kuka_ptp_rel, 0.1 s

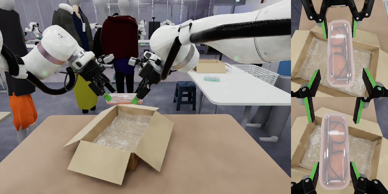R joints 19 10 13 -99 35 124 -75, 537 37 249, 0 61 -79, 100 1 0, 63. L joints -56 -3 41 -110 -40 113 91, 535 135 263, 1 -62 -79, -100 -1 0, 85. Camera -121 -23 552, 91 2 -41, 2 -100 0

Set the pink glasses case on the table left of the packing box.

R: GRIP(22.8)
L: PTP_REL {A1 -0.10, A2 0.15, A3 -0.21, A4 -0.35, A5 -0.28, A6 0.58, A7 0.16}
L: GRIP(80.5)
